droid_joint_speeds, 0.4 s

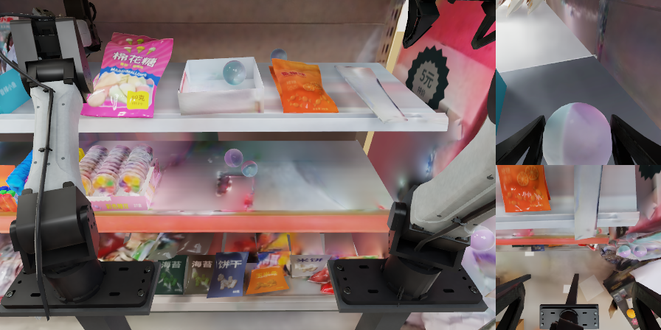R joints -22 63 92 -92 -10 -18, 190 -284 494, 48 1 -88, -1 -100 -2, 98. L joints 17 155 145 -18 -51 -23, 603 557 345, 31 90 -30, 95 -32 1, 59. Camera -249 2 598, 80 -2 -60, -1 -100 1

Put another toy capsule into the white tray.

[0.00, 0.00, 0.00, 0.00, 0.00, 0.00, 0.00, 0.05, -0.21, -0.22, 0.27, 0.53, 0.24, 0.45]
